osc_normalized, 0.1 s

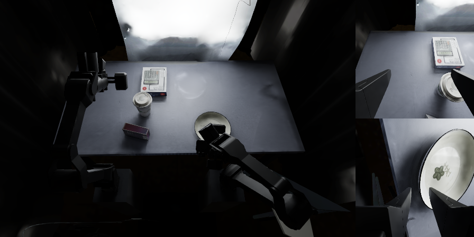R 161 -198 57, 47 -5 -88, 88 -9 47, 26. L 353 250 274, 73 1 -68, 2 -100 0, 85. Camera -182 -18 906, 49 -2 -87, -1 -100 2

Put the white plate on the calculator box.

[0.010, -0.010, -0.030, -0.004, -0.040, 0.027, 0.40, 0.000, 0.000, 0.000, 0.000, 0.000, 0.000, -0.98]
